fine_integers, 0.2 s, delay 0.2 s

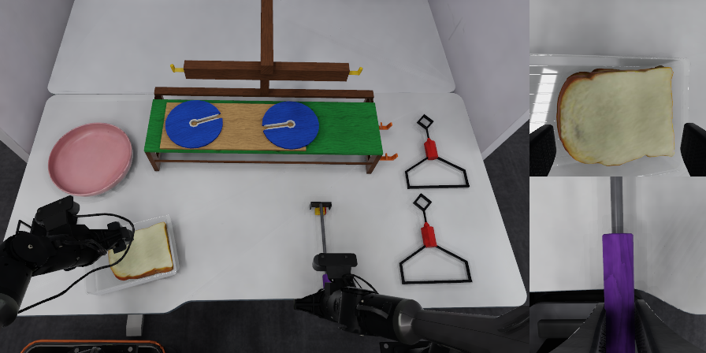R 128 -145 37, 20 2 -98, -1 -100 -2, 18. L 230 301 130, 37 -20 -90, 24 -92 31, 80. Camera 13 6 849, 45 -2 -89, -1 -100 2
12835,-14526,3744,-31094,187,-3109,1794,22990,30070,13032,27976,4311,5038,7962

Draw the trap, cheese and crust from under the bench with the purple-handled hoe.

18754,-14055,5113,-30943,-1995,-3645,0,22990,30070,13020,27976,4303,5033,8023
